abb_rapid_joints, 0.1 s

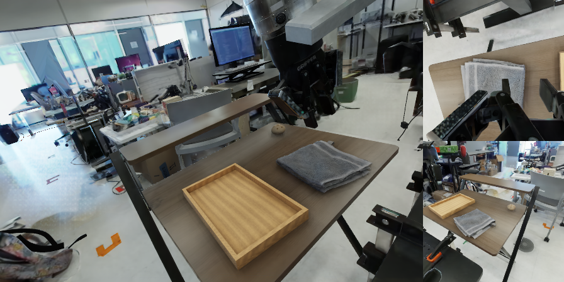R joints 2 15 13 -128 -22 128 44, 476 81 198, -15 -27 -95, 20 93 -30, 40. Camera 279 424 348, 80 -45 -40, -56 -80 -21
MoveAbsJ [1.7,14.8,13.3,-128.5,-21.8,128.2,43.7], vmax, fine, tool0;
g_MoveTo 40.1;

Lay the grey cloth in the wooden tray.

MoveAbsJ [3.5,22.1,10.7,-122.8,-28.8,128.9,49.2], vmax, fine, tool0;
g_MoveTo 39.5;
